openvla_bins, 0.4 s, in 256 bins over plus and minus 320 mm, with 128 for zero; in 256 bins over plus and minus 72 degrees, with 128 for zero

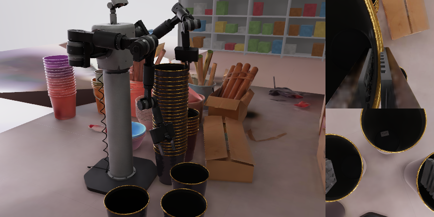R 29 232 1589, 28 96 1, -74 23 -63, 80. L 161 -257 1842, 12 79 61, 92 14 -36, 7. Camera 1252, 0 -94 -34

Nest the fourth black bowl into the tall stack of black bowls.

128 128 128 128 128 128 255 128 133 130 128 127 128 148
